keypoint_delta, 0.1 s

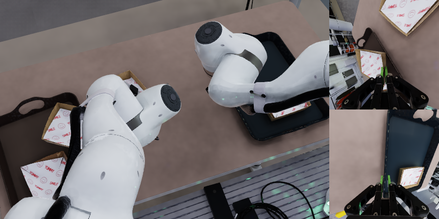R 215 1055 738, 30 94 12, 85 -33 41, 17. L -192 1040 582, -62 77 15, 76 63 -14, 7. Camera 1134, 1 84 54, 100 -1 0

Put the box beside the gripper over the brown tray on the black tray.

R467496526458505477468517484 L467499532500502471499502463
